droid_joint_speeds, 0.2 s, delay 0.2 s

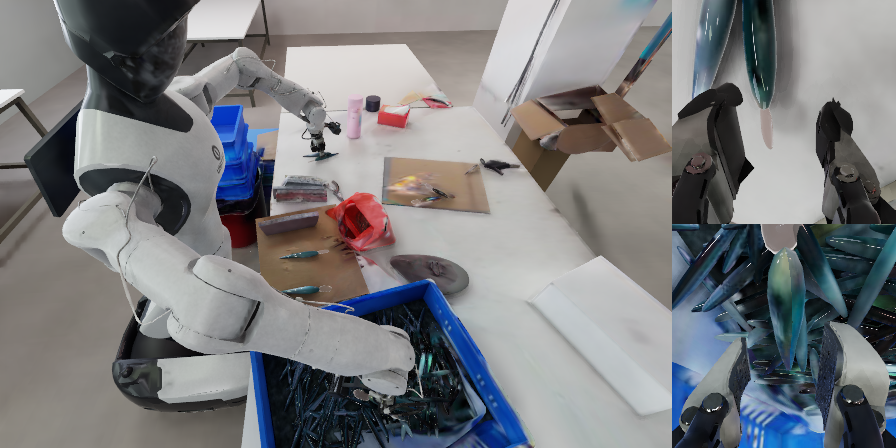R joints 22 -52 -67 -56 -124 -11 -46, 509 -461 84, 9 -3 -100, 31 95 0, 40. L joints -12 -24 48 -66 -29 17 -42, 386 615 63, 9 21 -97, 45 -88 -15, 40. Camera 378 -634 885, 5 68 -73, 100 -7 0

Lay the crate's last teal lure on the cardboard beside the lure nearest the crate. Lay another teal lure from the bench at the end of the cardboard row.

[-0.06, -0.02, 0.01, 0.09, 0.01, 0.04, -0.03, 0.66, 0.08, -0.05, -0.01, 0.14, -0.04, -0.09, 0.00, 0.66]
